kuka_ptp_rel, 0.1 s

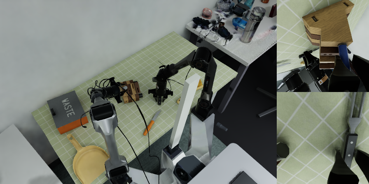R joints 29 98 -41 0 37 75, 218 -177 13, -1 0 -100, -72 -69 1, 33. L joints -22 109 -65 -80 47 -19, 351 -6 135, 15 -83 -54, 77 -24 59, 27. Camera -321 443 1147, 47 -39 -79, -64 -77 0

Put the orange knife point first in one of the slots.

R: PTP_REL {A1 -0.05, A2 -0.02, A3 0.04, A4 -0.08, A5 -0.02, A6 -0.06}
R: GRIP(33.0)
L: PTP_REL {A1 -0.08, A2 -0.07, A3 0.33, A4 -0.09, A5 -0.07, A6 0.06}
L: GRIP(27.6)
